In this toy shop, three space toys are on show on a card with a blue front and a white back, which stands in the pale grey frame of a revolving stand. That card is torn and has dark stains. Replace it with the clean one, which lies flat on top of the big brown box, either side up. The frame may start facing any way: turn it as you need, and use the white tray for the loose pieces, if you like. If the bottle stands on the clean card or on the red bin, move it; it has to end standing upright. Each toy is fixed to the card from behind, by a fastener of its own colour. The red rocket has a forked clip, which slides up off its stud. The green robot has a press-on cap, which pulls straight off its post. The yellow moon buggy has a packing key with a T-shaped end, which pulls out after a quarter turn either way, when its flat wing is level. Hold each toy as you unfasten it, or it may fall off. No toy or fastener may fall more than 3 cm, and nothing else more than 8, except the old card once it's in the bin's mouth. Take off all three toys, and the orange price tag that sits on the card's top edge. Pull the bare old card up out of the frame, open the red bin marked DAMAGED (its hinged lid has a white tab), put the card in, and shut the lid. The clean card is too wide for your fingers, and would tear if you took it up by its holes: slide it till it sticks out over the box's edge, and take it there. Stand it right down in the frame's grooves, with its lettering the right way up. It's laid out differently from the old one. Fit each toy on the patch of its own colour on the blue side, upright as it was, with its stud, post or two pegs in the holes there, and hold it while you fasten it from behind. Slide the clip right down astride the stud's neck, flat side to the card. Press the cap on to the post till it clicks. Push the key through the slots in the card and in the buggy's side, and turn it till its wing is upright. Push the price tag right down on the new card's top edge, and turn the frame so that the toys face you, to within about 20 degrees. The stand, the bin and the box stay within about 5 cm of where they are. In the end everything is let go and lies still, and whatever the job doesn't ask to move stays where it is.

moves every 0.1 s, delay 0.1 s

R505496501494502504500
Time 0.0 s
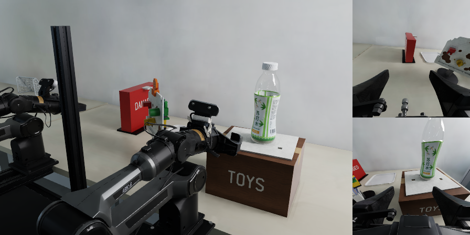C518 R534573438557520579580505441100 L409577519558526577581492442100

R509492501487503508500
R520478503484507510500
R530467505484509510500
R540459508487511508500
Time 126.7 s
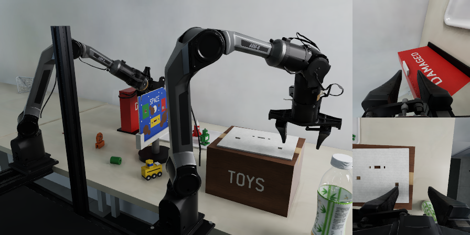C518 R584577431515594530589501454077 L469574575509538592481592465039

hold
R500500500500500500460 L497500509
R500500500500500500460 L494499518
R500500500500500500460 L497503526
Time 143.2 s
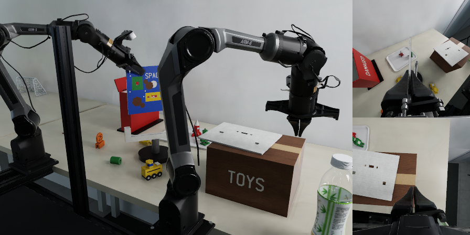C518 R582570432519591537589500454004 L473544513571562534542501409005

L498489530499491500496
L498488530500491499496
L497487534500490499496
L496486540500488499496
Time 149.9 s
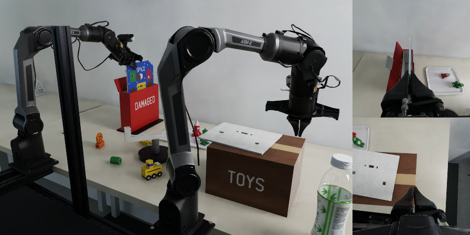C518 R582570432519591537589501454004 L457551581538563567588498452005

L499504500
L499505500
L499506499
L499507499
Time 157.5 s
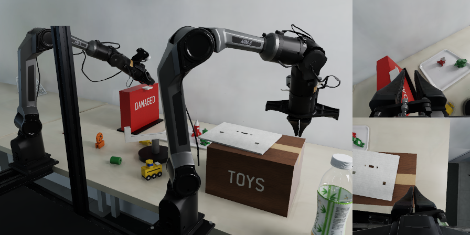C518 R582570432519591537589501454004 L476565568559553561553532421026

L518498459514521505500
L513497471509514502500
L512498470509514501500
L513499467509515501500
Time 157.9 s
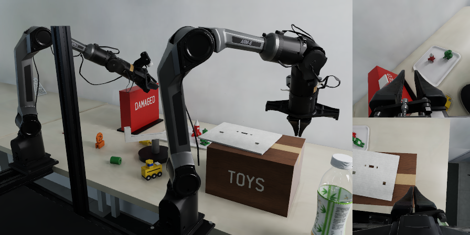C518 R582570432519591537589501454004 L481566557568550554533545417026

L511498472507513501500
L513498469508514501500
L514499466509516501500
L512499470507514500500
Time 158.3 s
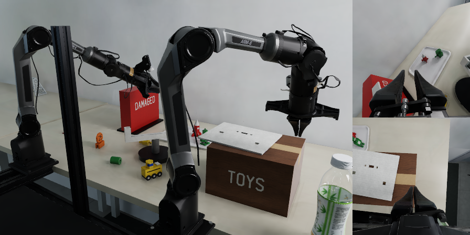C518 R582570432519591537589501454004 L485568549574547548522551417026

L513500467508514500500
L514501465509515500500
L512499469508513500500
L513500468508513499500
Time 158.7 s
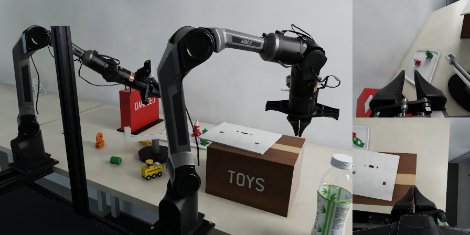C518 R582570432519591537589501454004 L490570536581545537504560420026

L514502465508515499500
L512502469508513499500
L513504467508514499500
L514507464509515500500
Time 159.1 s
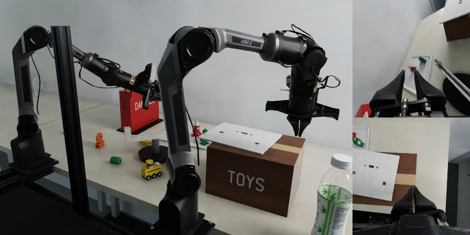C518 R582570432519591537589501454004 L494570526587541528492567426026

L512508468507513500500
L513509466507514499500
L514510464508515499500
L513509468508513499500
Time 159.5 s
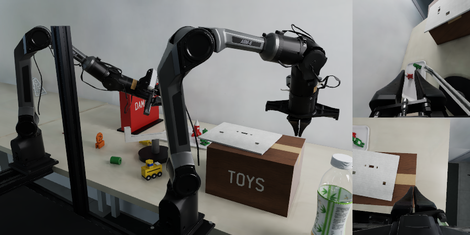C518 R582570432519591537589501454004 L499572515591538517482573434026

L513510466509514499500
L513510464509515498500
L511509469507513498500
L512509466508513497500
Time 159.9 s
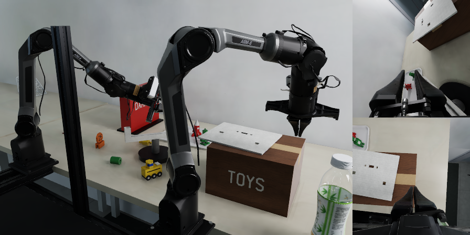C518 R582570432519591537589501454004 L503575503593535505473579445026

L514509463509514496500
L512508468508513496500
L513506468508513495500
L515505466509514493500
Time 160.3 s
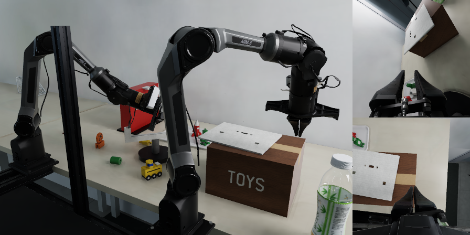C518 R582570432519591537589501454004 L507579492594533493468584457026

L513502472508512494500
L514501468509513492500
L515501466510514491500
L513500473508511492500
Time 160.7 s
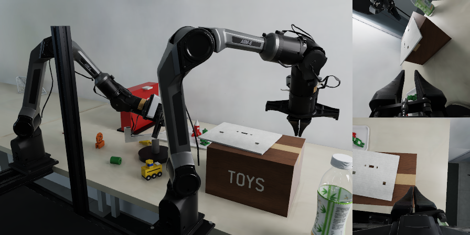C518 R582570432519591537589501454004 L511582482594528482467589469026

L512500475508510491500
L511500477508510490500
L511500477508510490500
L508498484506507493500
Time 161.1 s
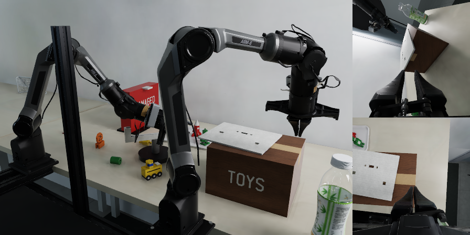C518 R582570432519591537589501454004 L514583473594522472472594481026

L507497487506506493500
L507497488506505492500
L507498488505505492500
L506498488505505492500
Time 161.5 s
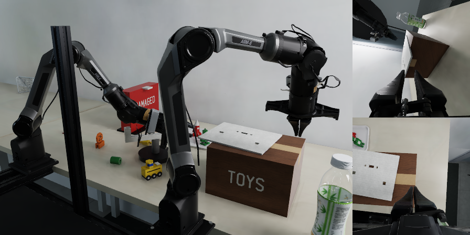C518 R582570432519591537589501454004 L516584469593518467478597489026

L506497490504505493500
L506497491506505490500
L505497491508506487500
L504497492508506487500
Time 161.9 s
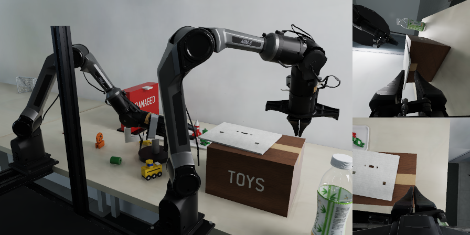C518 R582570432519591537589501454004 L517585466592512462485599496026

L503496495506504491500
L503495497503502495500
L503495499501501497500
L503496500
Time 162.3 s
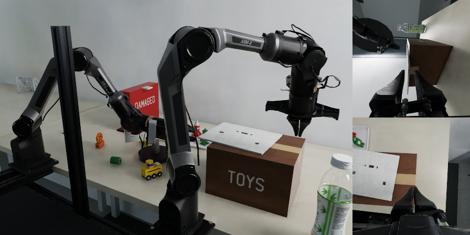C518 R582570432519591537589501454004 L517585464591507458493600502026

L503497500
L503497500
L502497500
L501498500
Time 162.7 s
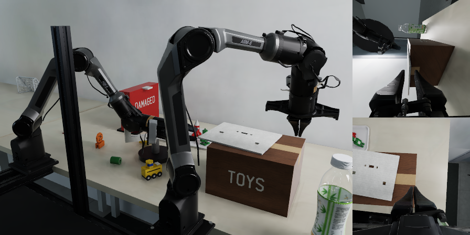C518 R582570432519591537589501454004 L518584463591506458494600502026

hold
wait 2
L511501502500500500510
L520501503500500500510
L523502504500500501505
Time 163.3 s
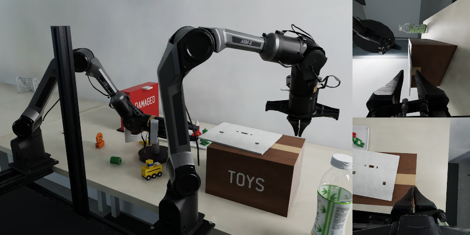C518 R582570432519591537589501454004 L520583463590504458496600502033

L515505504499499503500
L512506501499499504500
L511506499499499503500
L512505497500499503500
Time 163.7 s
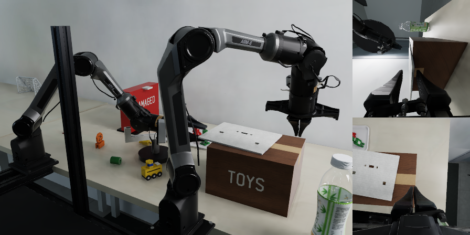C518 R582570432519591537589501454004 L525583464590504457497600502035

L510505497500499503500
L509505497500499503500
L509505497
L509504497499499503500
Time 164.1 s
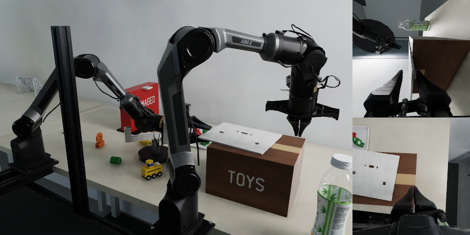C518 R582570432519591537589501454004 L529583463590504457497600503035

L508504497499499503500
L505504499499499503500
L502504500
L501504501
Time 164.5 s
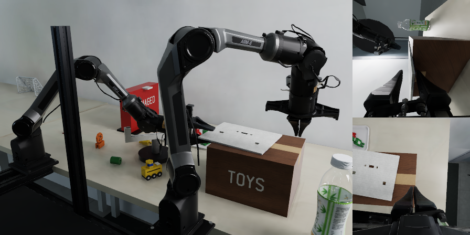C518 R582570432519591537589501454004 L531584462590504457496600503035

L501504501
L501504501
L501503501
hold
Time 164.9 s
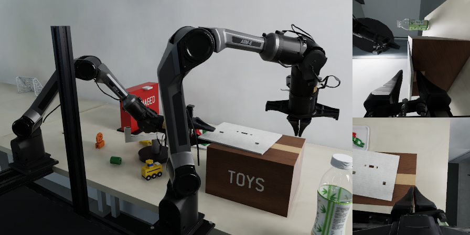C518 R582570432519591537589501454004 L531584462590505458495600502035

hold
hold
hold
R500500500500500500540 L500500500500500500465
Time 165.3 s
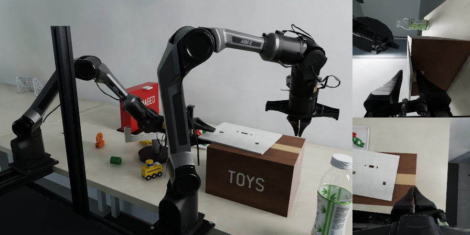C518 R582570432519591537589501454003 L531585462591506458494600502035

R500500500500500500540 L500500500500500500465
R500500500500500500540 L500500500500500500480
R500500500500500500523
R500500500500500500510 L499503500
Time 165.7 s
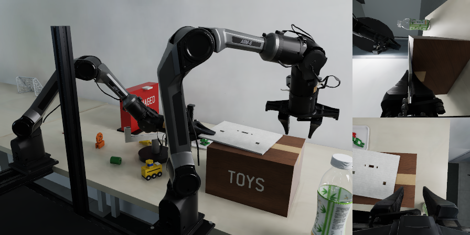C518 R582570432519591537589501454055 L531584462591505458495600502005

L499503500
L499503500
L499503500
L499503500
L499501500
L499499500
L499495500
L499491500
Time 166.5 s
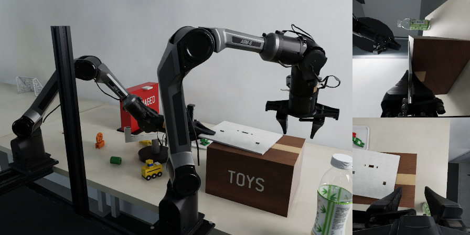C518 R582570432519591537589501454060 L531584462591505458495600502005

L499484500
L499478501
L498471501
L498464500
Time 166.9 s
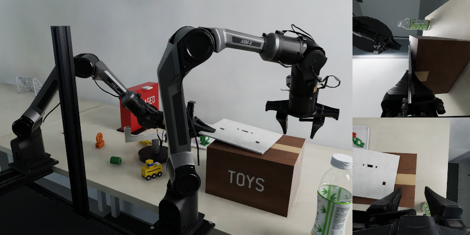C518 R582570432519591537589501454060 L531581462591508458492600502005

L494457503495497499496
L489452506491495499496
L484457510487491500496
L482465511483488502496
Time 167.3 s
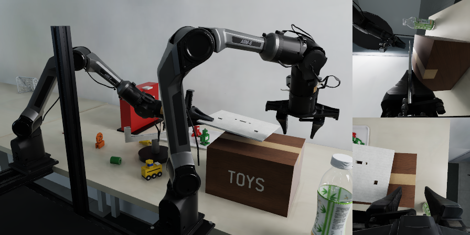C518 R582570432519591537589501454060 L529572463592509462489599497005

L478473514481486504496
L475476516481485504496
L470477519481485504496
L468477521481485503496
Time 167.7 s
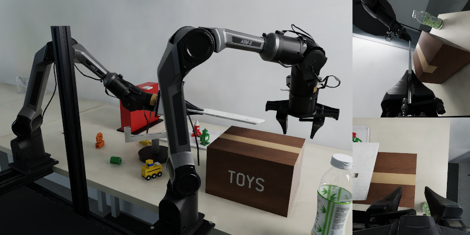C518 R582570432519591537589501454060 L521567468596511476483596477005

L465479523480485503496
L464480523480485502496
L475482516486490500496
R489497511505499499500 L477483515488491499496
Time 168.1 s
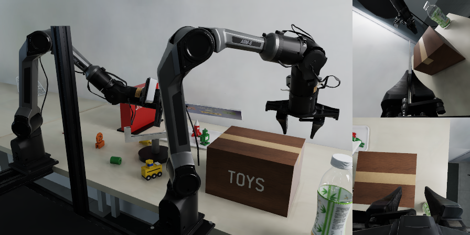C518 R582570432519591537589501454060 L510564474598515490482588456005

R479494522510497498500 L475483516488490499496
R475494526512497497500 L475484516488490499496
R473491528511495495500 L475484516488490498496
R471490529509493494500 L475484515488491497496
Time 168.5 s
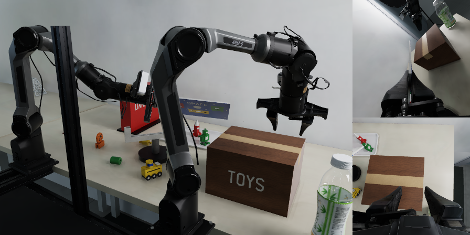C518 R575569437518587546590505456060 L502562479598517499485581443005

R469490530509492494500 L475484516487491497496
R477492522506494495500 L482484512490493497496
R476492521506493496500 L482484513490492496496
R472492522507492495500 L479485515490492496496
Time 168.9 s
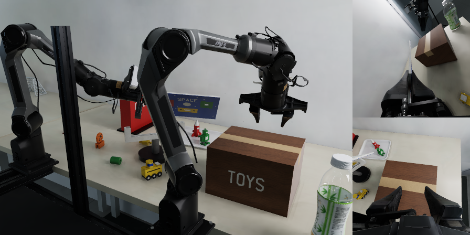C518 R567567445517583554593505463060 L495560483598519505489574434005

R466491525508490495500 L476485516488491496496
R474493519506493496500 L482486513491493496496
R474492518506493496500 L483486513491493496496
R470492519507492495500 L481485515490492495496
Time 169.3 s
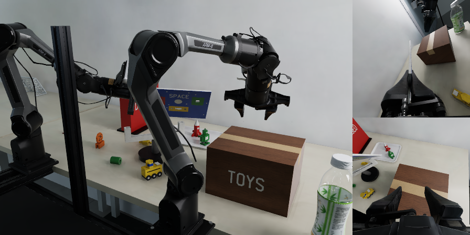C518 R556564452514578561596504474060 L487559486597519511496565424005

R464491522508490495500 L478485516488491495496
R473493517506492496500 L483486514490492495496
R473493516507492497500 L484486514490492495496
R469492516508491497500 L483486515490492494496
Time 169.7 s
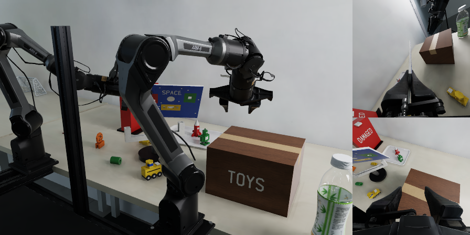C518 R546561458509573567599502484060 L481557489597520517503556417005

R463491518509489497500 L480486516488491494496
R471492514507492497500 L485487514491493495496
R471492513509494499500 L485487514490492495496
R470492512511495500500 L484487514489492494496
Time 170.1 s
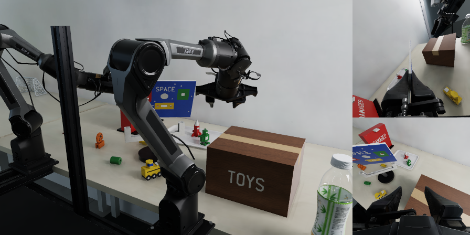C518 R535559463503568574600501496060 L476556493596520522511545412005

R469493512512495500500 L484487513489492494496
R477494509509496500500 L488488511491494495496
R489496505506499499500 L487487512489493494496
R497498502503500499500 L485488513486492493496
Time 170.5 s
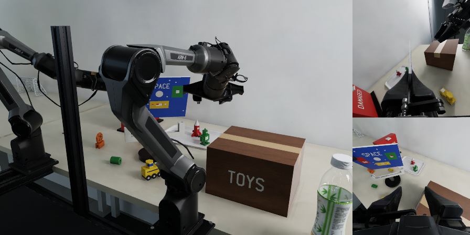C518 R526557467497560580600503502060 L472554495595520526518534408005

L486488512488493494496
L488489512485492494496
L489489510484492494496
L491490509486493494496
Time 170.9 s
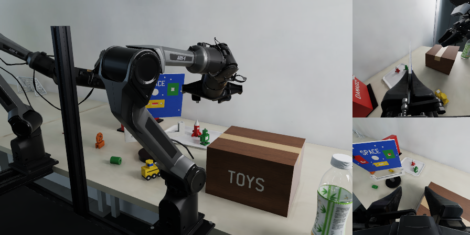C518 R525557467497559581600502502060 L468553497593521529525518405005

L494493507490495495496
L497496506493496495496
L498499506494496496496
L498500506495496496496
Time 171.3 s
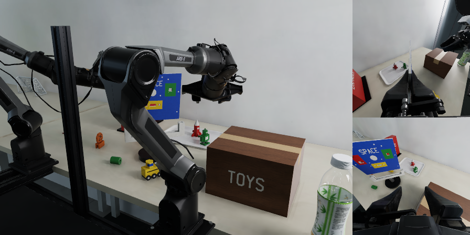C518 R526557467498558581600502502060 L467553498593523530530503405005

L498497506498497496496
L499494506500498497496
L500492506502498497496
L500492506503498497496
